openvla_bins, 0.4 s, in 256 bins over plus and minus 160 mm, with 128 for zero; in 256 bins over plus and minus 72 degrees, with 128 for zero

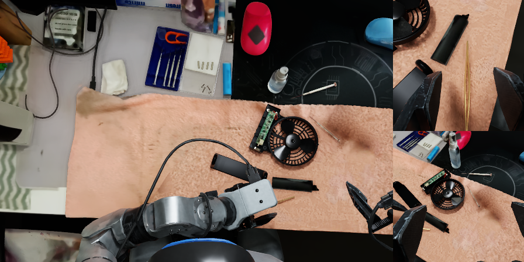R 284 69 780, -38 -61 70, 90 -41 12, 82. L 131 133 920, 74 -5 67, 32 90 -29, 46. Camera 980, 0 -17 -98

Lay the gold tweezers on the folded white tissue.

128 128 128 128 128 128 255 128 128 128 128 128 128 146
